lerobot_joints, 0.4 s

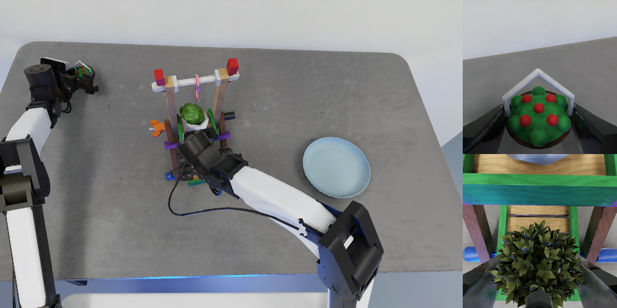R joints 47 112 86 -31 19 26, 385 11 98, 56 14 -82, 25 -97 0, 57. L joints 12 152 121 9 24 10, 701 385 55, 90 -22 -38, -23 -97 0, 56. Camera 3 -1 842, 48 -7 -88, -1 -100 8
{"right_j1.pos": 46.7, "right_j2.pos": 111.6, "right_j3.pos": 85.8, "right_j4.pos": -31.2, "right_j5.pos": 18.7, "right_j6.pos": 25.9, "right_grip.pos": 67, "left_j1.pos": 12.3, "left_j2.pos": 152.2, "left_j3.pos": 121.1, "left_j4.pos": 8.9, "left_j5.pos": 24.4, "left_j6.pos": 9.9, "left_grip.pos": 65}

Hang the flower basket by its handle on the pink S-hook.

{"right_j1.pos": 46.5, "right_j2.pos": 111.9, "right_j3.pos": 84.4, "right_j4.pos": -29.3, "right_j5.pos": 18.3, "right_j6.pos": 25.8, "right_grip.pos": 25, "left_j1.pos": 12.4, "left_j2.pos": 152.0, "left_j3.pos": 120.9, "left_j4.pos": 9.2, "left_j5.pos": 24.2, "left_j6.pos": 9.8, "left_grip.pos": 18}
